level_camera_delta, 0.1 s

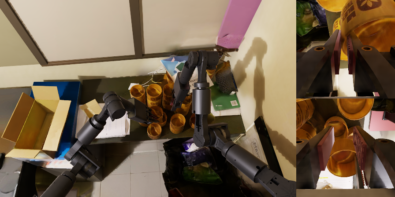R 108 1036 522, -14 99 -7, 8 -6 -100, 27. L 18 1095 473, 52 85 9, -8 -6 100, 8. Camera 1270, -2 88 48, 100 2 0

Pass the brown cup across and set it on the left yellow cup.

R501502500500499500502 L461519524499492500492
